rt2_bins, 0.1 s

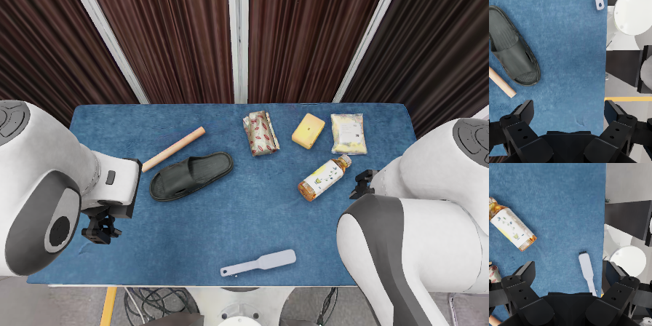R 339 -222 298, -2 5 -100, -100 -2 2, 85. L 328 252 309, -1 1 -100, -100 -1 1, 85. Camera 199 -8 883, 39 3 -92, 6 -100 -1

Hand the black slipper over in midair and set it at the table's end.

0 132 132 126 130 128 129 12 128 128 128 128 128 128 0
